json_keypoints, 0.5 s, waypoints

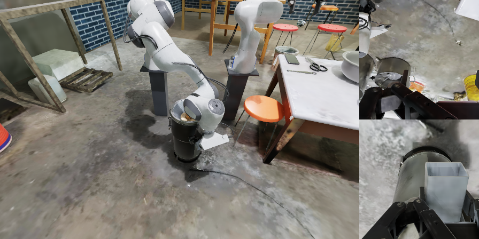R 509 17 270, -24 -14 -96, 46 -89 2, 50. L 345 364 864, 47 -2 -88, -2 100 -3, 87. Camera 1082 -33 984, -72 -7 -69, -9 100 0
{"right": {"points": [537.6, 33.6, 385.7, 493.0, 47.7, 269.8, 525.1, -14.4, 270.9]}, "left": {"points": [289.1, 365.9, 969.7, 344.1, 417.6, 862.1, 346.6, 310.5, 865.3]}}

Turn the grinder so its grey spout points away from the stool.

{"right": {"points": [547.8, 4.4, 382.2, 503.7, 17.1, 266.0, 532.8, -46.1, 268.9]}}
